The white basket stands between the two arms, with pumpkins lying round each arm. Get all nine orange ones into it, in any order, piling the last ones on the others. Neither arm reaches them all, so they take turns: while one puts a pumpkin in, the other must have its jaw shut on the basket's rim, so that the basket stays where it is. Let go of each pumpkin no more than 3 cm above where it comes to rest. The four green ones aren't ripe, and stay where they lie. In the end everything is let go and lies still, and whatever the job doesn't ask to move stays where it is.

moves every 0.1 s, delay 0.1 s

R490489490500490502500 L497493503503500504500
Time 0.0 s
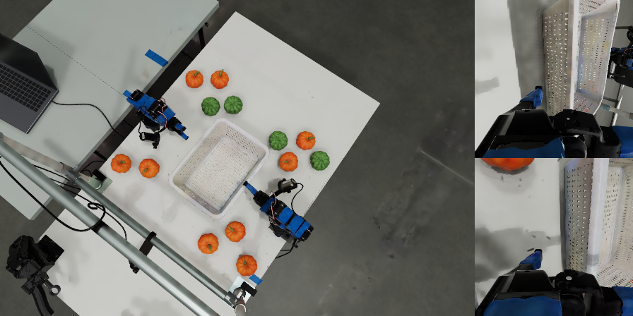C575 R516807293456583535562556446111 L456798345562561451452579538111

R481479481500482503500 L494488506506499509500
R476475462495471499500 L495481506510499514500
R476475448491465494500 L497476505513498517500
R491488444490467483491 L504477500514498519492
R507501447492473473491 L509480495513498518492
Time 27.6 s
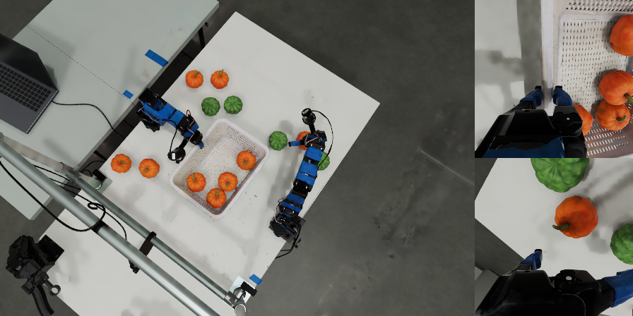C575 R578793349524581553592464513095 L467799339517598487422522559014

R510523501500504501500
R500517501
R499506500
hold
hold
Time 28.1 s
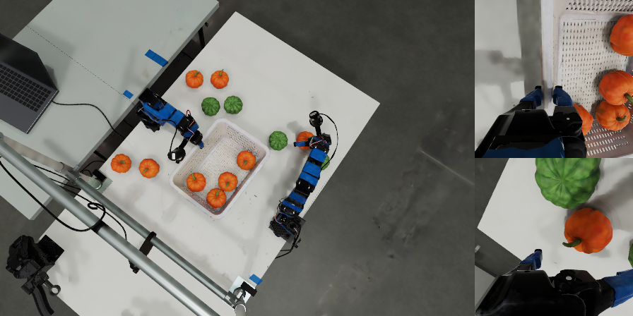C575 R581799349525581552593465510095 L467799339517598487422522559014

R496513504500499501500
R492524508500497501500
R491531508498496501500
R492531508499497501500
R490526506499497501500
R489521504498496501500
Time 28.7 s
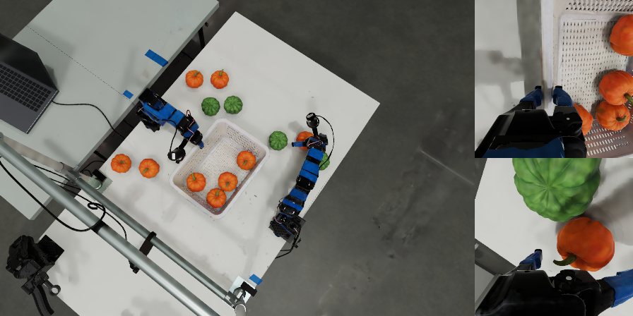C575 R580811352524581553593465512095 L467799339517598487422522559014

R491513502499497501460
R492507501500498500460
R494503501500498500460
R495503500499499501460
R497487499499500501460
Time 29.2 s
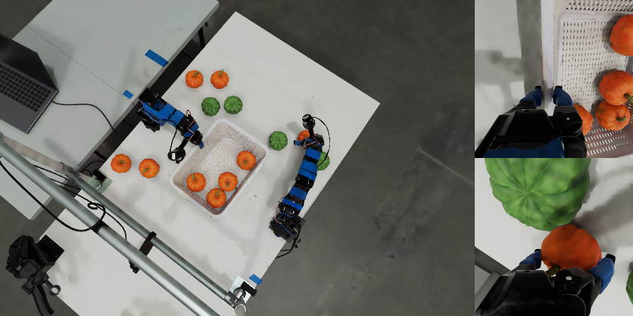C575 R578813353524581554592464513071 L467799339517598487422522559014

R498472498498500501460
R480459512505494499490
R462450528515488496490
R442455529516482497490
R435463524514481499490
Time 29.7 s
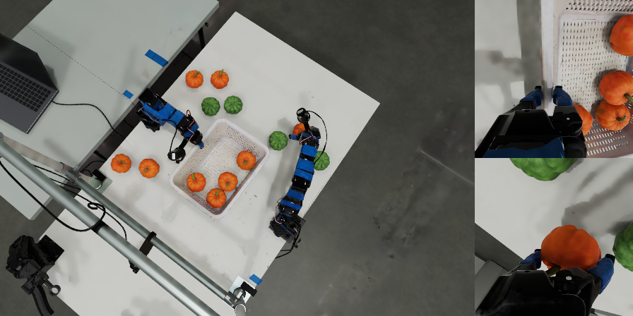C575 R565797359517574565590461522071 L467799339517598487422522559014

R431467517513480500490
R429470511512479501490
R426475503510478501490
R424478496509478502490
R424483488506477501490
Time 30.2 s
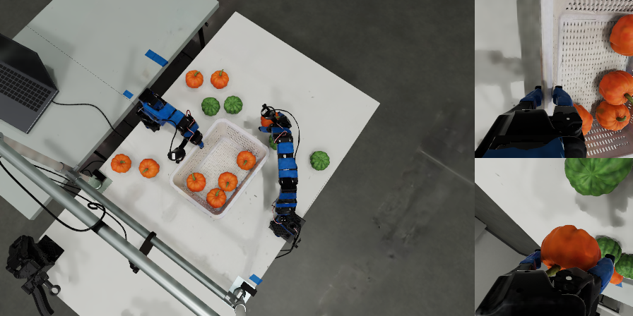C575 R530785364490562578578457545071 L467799339517598487422522559014

R425485483506476501490
R427494476503475499490
R428502470501474497490
R444521470498475490490
R457538472496475484490
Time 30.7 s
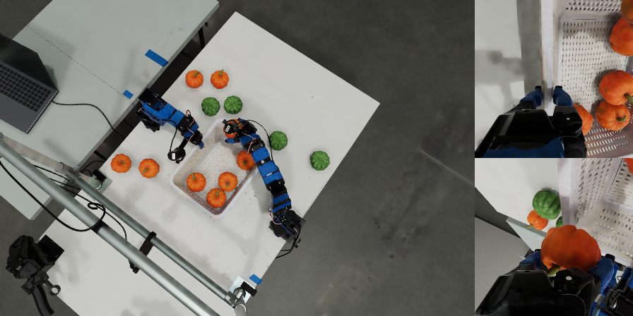C575 R496783353461559571552451570071 L467799339517598487422522559014

R480548484494483484490
R494550493494489486490
R498541500497495492490
R497534503499499498490
R497525503
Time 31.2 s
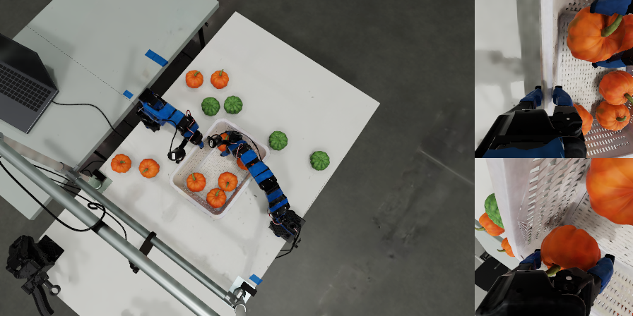C575 R490805350462570560531449580071 L467799339517598487422522559014

R498519501
R498510500
R498503499
hold
hold
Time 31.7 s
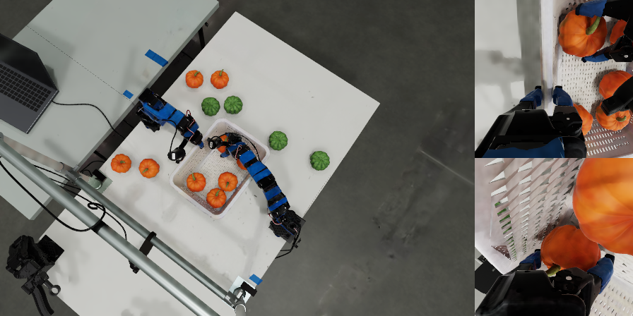C575 R490811350462571559530449581070 L467799339517598487422522559014

hold
R498499500
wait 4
R500500500500500500514
R502500501499500499509
R503488501500500499507
R504477500
R502461488496505505500
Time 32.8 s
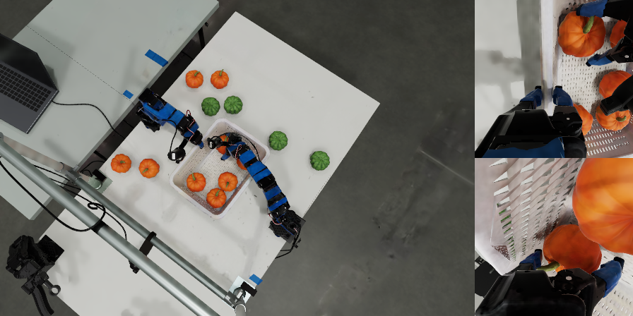C575 R491808350463573557529450582079 L467799339517598487422522559014

R500450477490510509500
R498457466480521516500 L499501501500500500517
R497471457472531520500 L498501501500500500517
R501478454472534519487 L495485504500500500514
R505482454473534516487 L491471508
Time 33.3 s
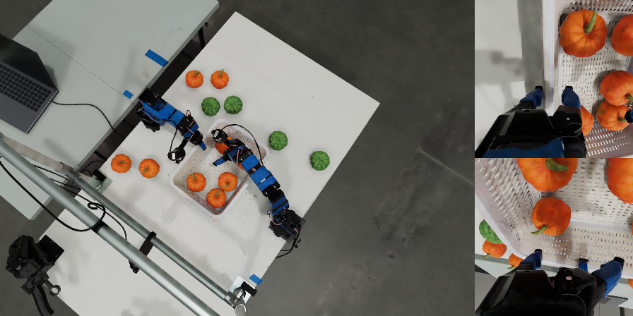C575 R491790333464582544572494569075 L466798340516598488422520559029

R510485456474535513481 L480475491498497502500
R513487456474537511487 L469487474497493505500
R517492458476537508483 L457497465497490507520
R519494460478537506488 L454501463495484508520
R521498464481535504493 L449504467496483508536
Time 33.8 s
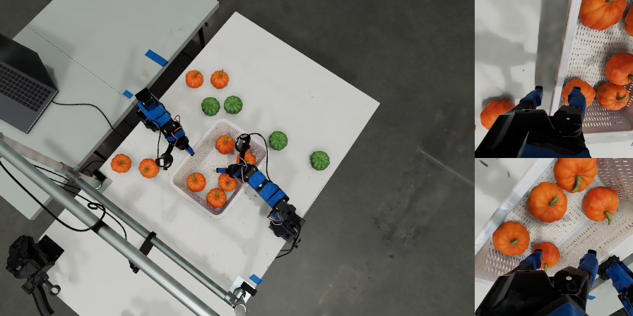C575 R499786310473593524596529498048 L449791328510598484410515540047

R520499468484532502500 L446504471496483508526
R520501473486529500500 L444504479496483508537
R520502476488527500500 L442505485497483509524
R512510485493518499500 L447505492497485508517
R504517493497509500500 L451506496498487508505
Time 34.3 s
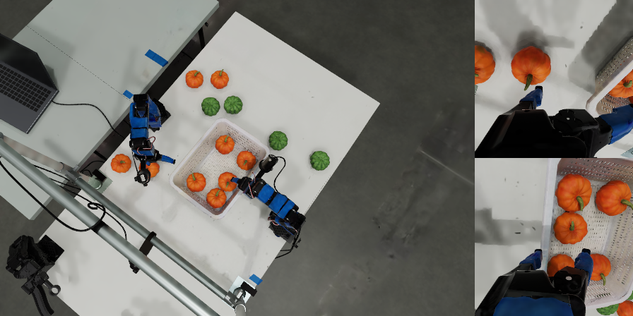C575 R509788297482598512581522446047 L421794319500598481400501505094

R502512498498504500500 L456506501499488507500
R501502499 L459507505501489507500
L477514502500493504500
L495522500500496501500
L501515501501497500500
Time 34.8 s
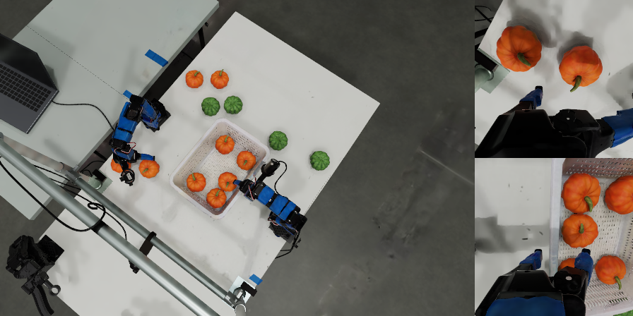C575 R509791296483598512580521443047 L405800319494598479401491488096

L501505501
hold
hold
hold
R498508503 L504512499500498500500
R496516505500501500500 L508523497500496500500
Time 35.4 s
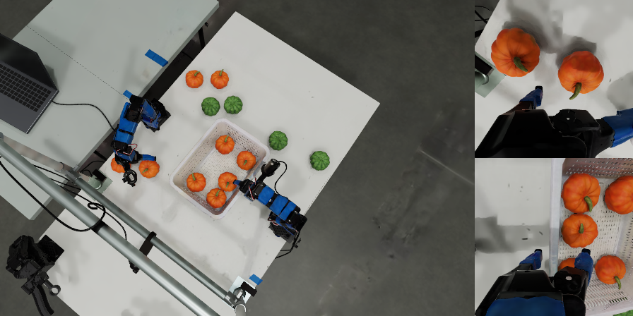C575 R509791297482598513579522443047 L406802319494597478401491487096

R496519504499501499493 L509528499501495500500
R497518504499501499493 L508528499501496500500
R498514503499501499488 L509524500501496500500
R498511502499501499491 L509518501501496500500
R498506502499501499462 L507510501501497500460
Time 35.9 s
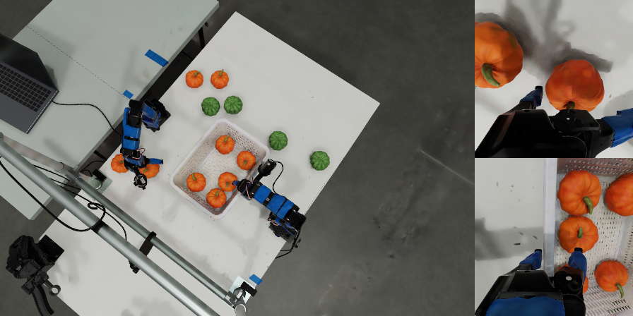C575 R506798298481597513579523443034 L410815318496597478403491478096

R499503503499501499466 L504504501501498500460
R499501502500500500479 L502502501500499500460
R500501501500500499486 L500502501500500500460
R500501501500500499486 L500486502501501500460
R501502501499501499486 L500470503502501500460
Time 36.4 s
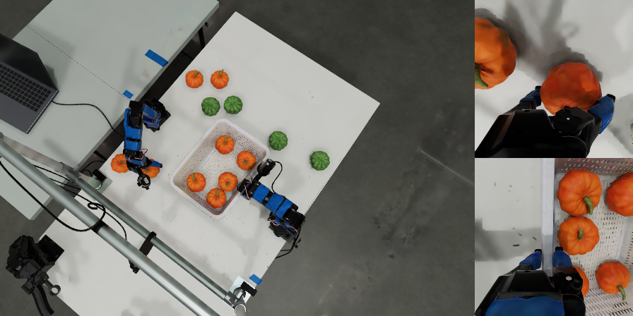C575 R506799298482598512579522443015 L411815319497598480403492477072

R501502501 L508453480488495502490
L516445459475490504490
L530445457472485503490
L539448460472482502490
L553457471477477501490
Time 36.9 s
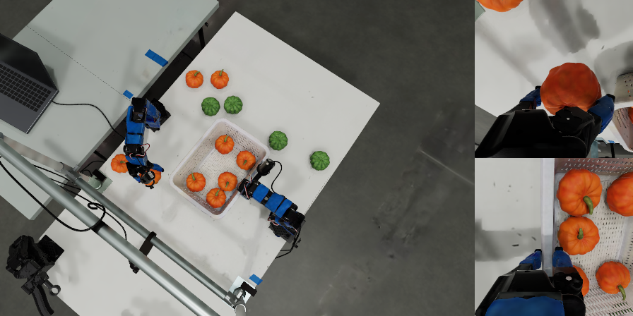C575 R506799299482598512579522443015 L423789302500584445410476463072

L561465480482474501490
L568480495490471502490
L570494506496470504490
L567510518502468508490
L563519526505468510490
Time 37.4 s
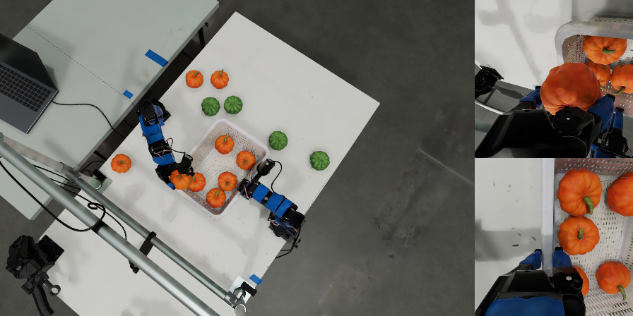C575 R506799299482598512579522443015 L457782301528576441443464426072

L547530532510470514490
L535537534512472517490
L521539528512478516490
L513539523511482515490
L505536512509491510490
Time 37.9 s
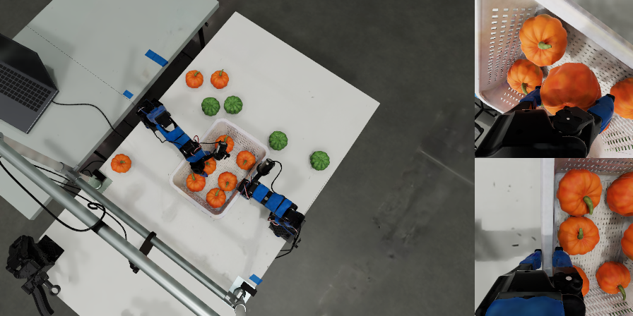C575 R506799299482598512579522443015 L474801316524593472492473404072

L503532503506497506490
L500524499503500503490
L500518498502501501490
L500507498
L500502499
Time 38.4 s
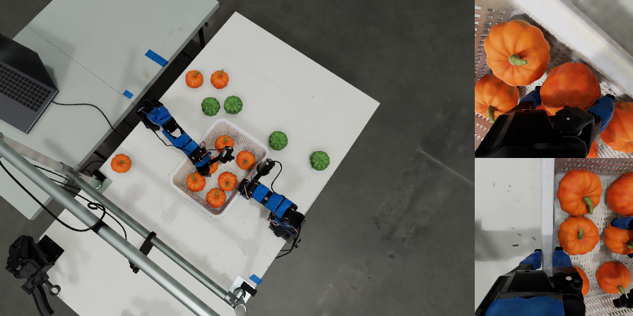C575 R506799299482598512579522443015 L474813317518596480497481402072

hold
hold
hold
hold
L499499498499500499514
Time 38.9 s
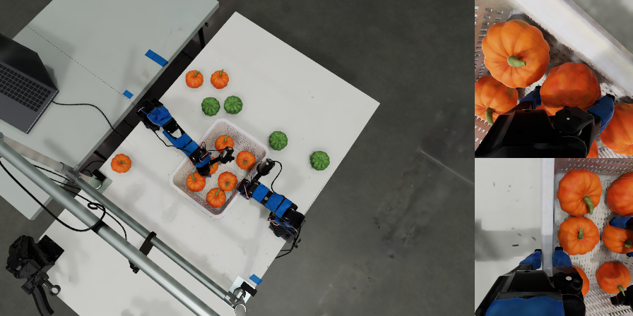C575 R506799299482598512579522443015 L475813317518596480497480402072

L499499497498501498509
L501489500498500498507
L501478502497498498500
L491462495496508495500
L479453489497519493500
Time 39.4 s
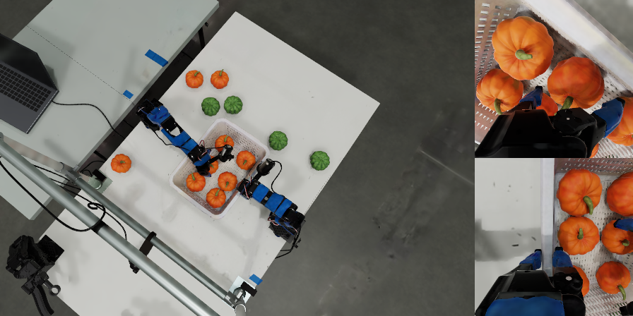C575 R506799299482598512579522443015 L474805317522594475493476403081

L463459482500535491500
L453471480504545490500
L448479484506547491500
L450482489506546491500
L450484494505545491504
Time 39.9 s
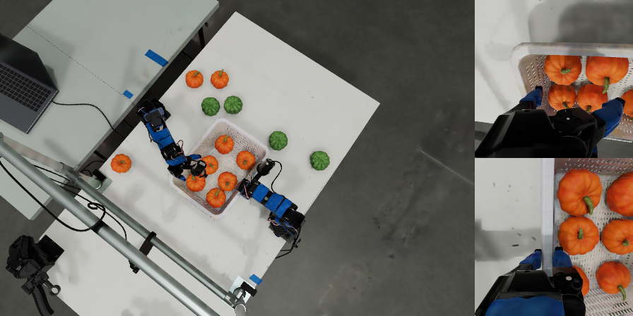C575 R506799299482598512579522443015 L452789308515593465424488436081

L449486498504545491500
L448489503504546491506
L448491506504546491500
L449494511504546491506
L450496515503546491500
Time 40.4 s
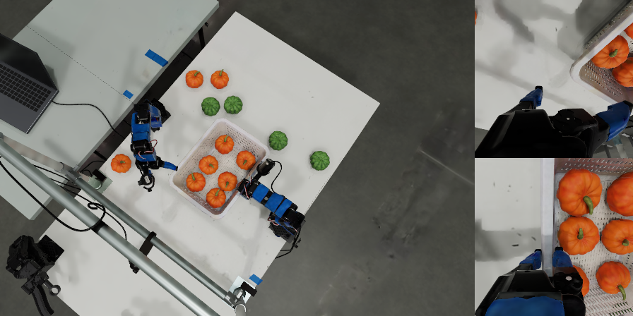C575 R506799299482598512579522443015 L425783309502594465401508515088

L451499520503546492506
L451502524504546492500
L451508529505545492505
L452513533505545493500
L459520535506537494500
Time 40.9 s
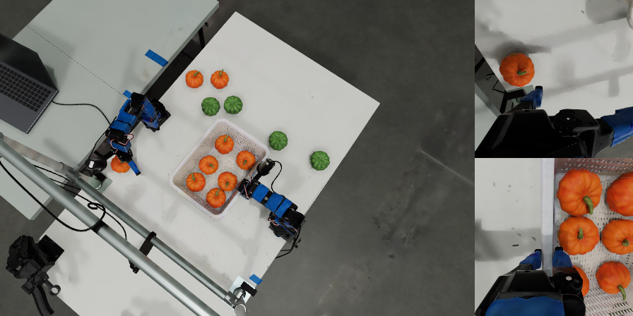C575 R506799299482598512579522443015 L400786322491597478449515585096

L465523534507529495500
L473525531508520495500
L479525528507514495500
L489526515505506496500
L497526503502501498500
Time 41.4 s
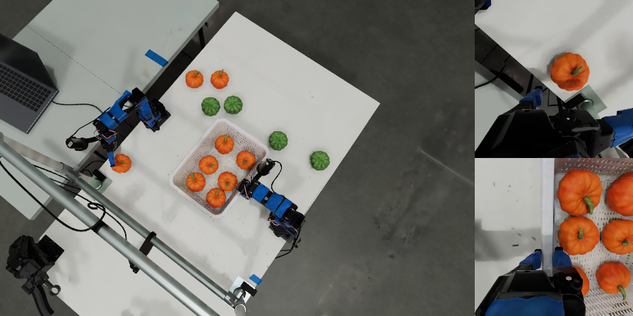C575 R506799299482598512579522443015 L386798335493599491482507598096

L501516501
L501506502
L500502501
hold
hold
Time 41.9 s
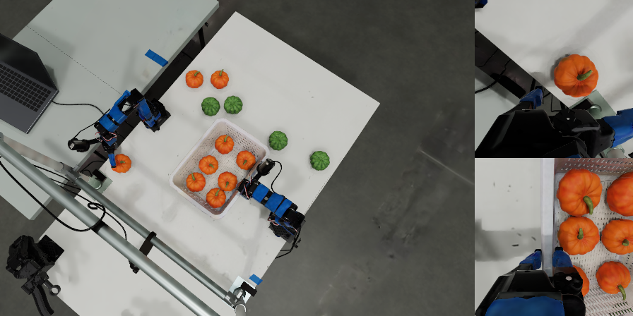C575 R506799299482598512579522443015 L386802335494599492482507598096

hold
hold
hold
hold
L502511495500497500500
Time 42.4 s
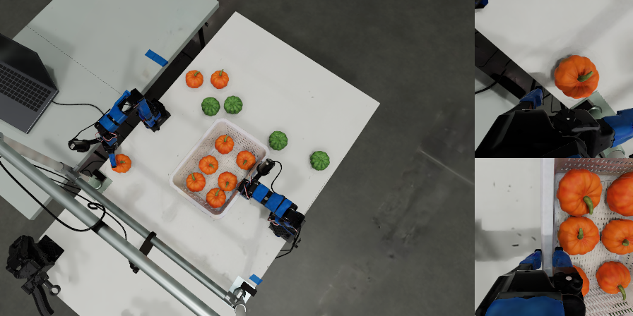C575 R506799299482598512579522443015 L386802336494600492481506598096

L502522491500495500500
L504528491501495499500
L503528492501496499500
L503523492501497499500
L503517492501497499500
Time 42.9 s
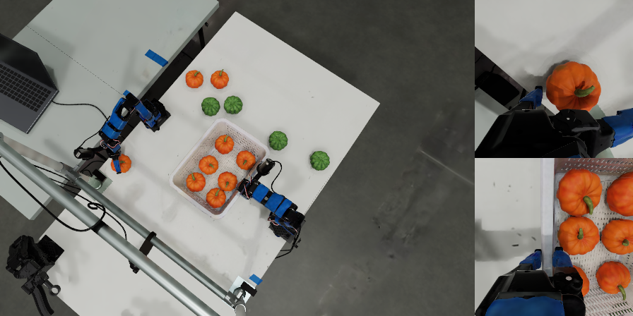C575 R506799299482598512579522443015 L387815331494599492475507596096

L502508493500497500460
L501503495500498500460
L500501496500499500460
L501501499500500500460
L501484500501500499460
